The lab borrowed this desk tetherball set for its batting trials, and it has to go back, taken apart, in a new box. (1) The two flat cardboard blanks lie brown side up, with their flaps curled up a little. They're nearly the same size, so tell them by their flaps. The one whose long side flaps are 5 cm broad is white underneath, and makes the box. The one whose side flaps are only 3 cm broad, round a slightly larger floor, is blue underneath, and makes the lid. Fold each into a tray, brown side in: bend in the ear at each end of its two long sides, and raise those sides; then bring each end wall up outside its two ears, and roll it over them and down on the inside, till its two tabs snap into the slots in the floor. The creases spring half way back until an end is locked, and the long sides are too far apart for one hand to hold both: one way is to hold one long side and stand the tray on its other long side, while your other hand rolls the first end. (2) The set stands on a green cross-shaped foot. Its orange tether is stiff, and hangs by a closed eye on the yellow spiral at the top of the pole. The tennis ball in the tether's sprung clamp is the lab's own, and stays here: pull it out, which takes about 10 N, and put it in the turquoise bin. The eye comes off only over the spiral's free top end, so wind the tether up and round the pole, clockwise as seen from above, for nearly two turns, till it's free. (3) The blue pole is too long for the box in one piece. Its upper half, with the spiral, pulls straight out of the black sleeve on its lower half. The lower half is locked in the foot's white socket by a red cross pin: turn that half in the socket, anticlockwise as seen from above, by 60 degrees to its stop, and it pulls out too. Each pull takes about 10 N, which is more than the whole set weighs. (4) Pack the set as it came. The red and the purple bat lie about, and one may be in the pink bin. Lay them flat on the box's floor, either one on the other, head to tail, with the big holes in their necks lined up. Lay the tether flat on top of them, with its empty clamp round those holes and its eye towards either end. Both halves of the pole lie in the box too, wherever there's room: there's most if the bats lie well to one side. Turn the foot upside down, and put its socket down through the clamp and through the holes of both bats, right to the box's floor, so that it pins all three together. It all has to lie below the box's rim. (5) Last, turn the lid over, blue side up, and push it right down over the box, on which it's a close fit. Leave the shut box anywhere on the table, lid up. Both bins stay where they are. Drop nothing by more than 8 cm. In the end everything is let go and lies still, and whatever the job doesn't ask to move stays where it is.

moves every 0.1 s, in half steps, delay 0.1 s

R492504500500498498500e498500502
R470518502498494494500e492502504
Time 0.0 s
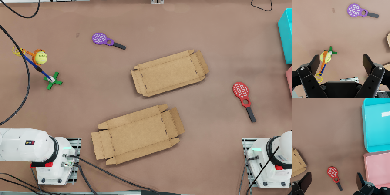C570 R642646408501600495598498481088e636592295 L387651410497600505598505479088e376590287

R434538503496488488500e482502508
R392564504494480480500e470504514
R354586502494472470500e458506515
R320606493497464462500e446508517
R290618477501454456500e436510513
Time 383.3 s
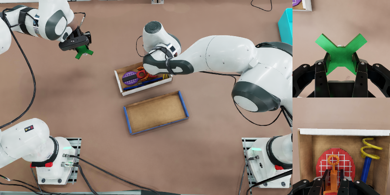C570 R497753382500600500531500405026e578630312 L408715392500600499406499467050e378591292

hold
hold
hold
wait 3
R502470498
R502440498
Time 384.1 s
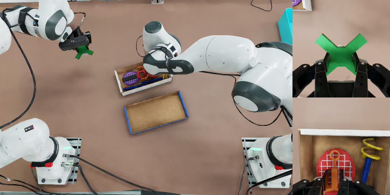C570 R497753382500600500531500405026e578630312 L408715392500600499406499467050e378591292

R502410498
R504416494
R512412488500486504500
R518416486504472510500
R524432482506462514500
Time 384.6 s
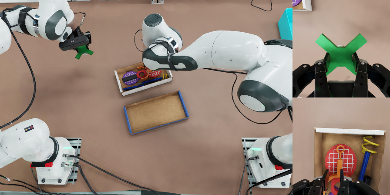C570 R495741384497600502535503406026e581625310 L408715392500600499406499467050e378591292

R530442478508456516500
R532454474508454518500
R532460472508454518500
R532464472508454518500
R530464470508456520500
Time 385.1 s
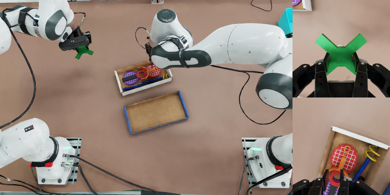C570 R497733384485599506560514421026e589616310 L408715392500600499406499467050e378591292

R528462470506456520500
R526462468506456522500
R524464470504462520500 L528502490
R522468472504466518500 L556504481
R520470474502470516500 L582508473
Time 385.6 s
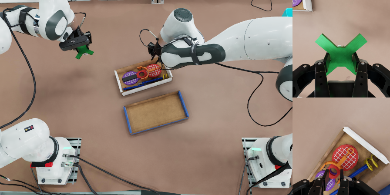C570 R500728383471596506579527445026e597610310 L409715392500600499406499466050e378591292

R518472474502472516500 L594510467
R516472476502472516500 L594512467500502500490
R516472478502472516500 L588514469
R514478478500482512500 L556514483
R514478480500482512500 L554514487
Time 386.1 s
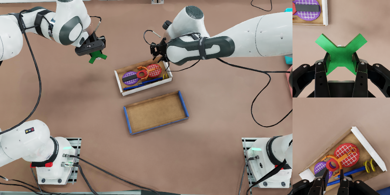C570 R502725382462593502586536464026e603607311 L427716385500600498406500466050e381591292

R514476478502480514500 L560514489502504502490
R514474478502476516500 L576514485
R518472478502474516500 L590514481
R518472480502474516500 L596514481
R518472478502474516500 L596514481
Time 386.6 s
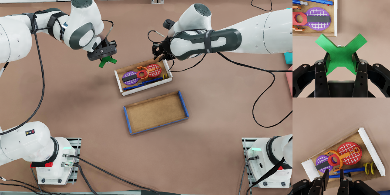C570 R503722381455589499588544480026e608606313 L440717380499600498406498467050e382592294

R518472476502472514500 L594516483500504498490
R518472472502472514500 L594518485
R516472472502472514500 L594520485
R516470472500470514500 L594530493
R516470472500470514500 L592540499
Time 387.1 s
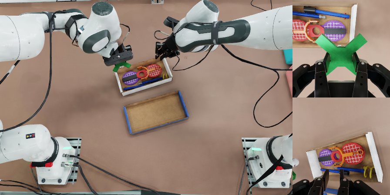C570 R505719381448585494586552500026e612605314 L458719374500600499405499468050e384595301

R516470472500470516500 L590548505
R514470474500472516500 L584562515e535556585
R512470476500472516500 L578570523e539562585
R510470476500474514500 L568570527
R504472478498480512500 L554558525
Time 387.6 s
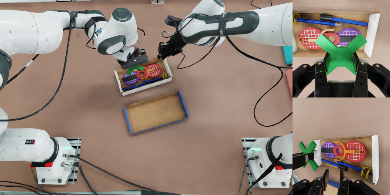C570 R507716380444582486579558520026e617605315 L473727374500600498405499468050e388602313

R500474480496488510500 L540554521
R496476482494496508500 L526548518
R494480484494500506500 L514538516
R494480484492500506500 L510534512
R496482484492500506500 L506532510504504502490
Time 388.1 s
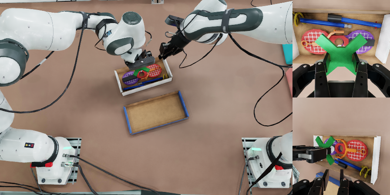C570 R508715379443580483576559526026e618605316 L479735376500600496405499468050e392610321

R498484488494502504500 L506532508506504500490
R500488494 L506526506506504500490
R502494496 L508526504504504498490
R502500498 L508526504
R504504498 L508528506
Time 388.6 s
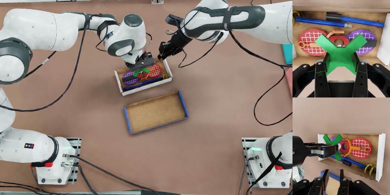C570 R507712377441579481575562524026e618604315 L479739377499600496405498468050e393611323

R504506498 L508532506504504500490
R504506498 L508528504506504500490
R504504498 L510522504506504498490
R502504500 L510516504504502498490
L508512506
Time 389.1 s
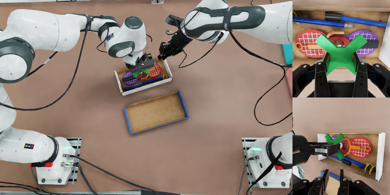C570 R507713377441579481575562524026e618604315 L479742377499600497405498468050e394613324

L508510506
L508510504
L508510504
L506510502
L502506502
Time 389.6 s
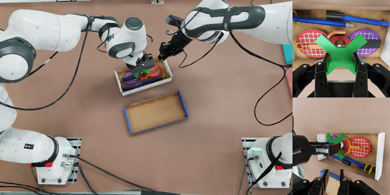C570 R508713377441579481575562524026e618604315 L480743377499600498405499469050e394613324

hold
hold
hold
hold
hold
